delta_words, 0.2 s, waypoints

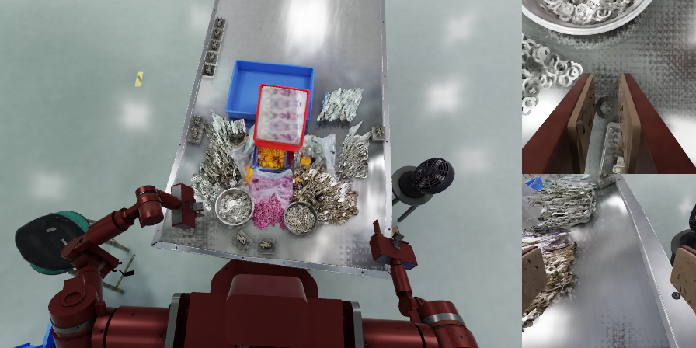R 440 1085 229, 6 41 91, 92 32 -21, 74. L -234 1094 287, 37 93 4, 13 -1 -99, 12. Camera 1167, -1 93 37, 100 1 0

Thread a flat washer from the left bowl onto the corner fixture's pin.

R right 2 up 2 L left 55 up 15 near 40 tipaway 1 cw 4 tipleft 1 close 12
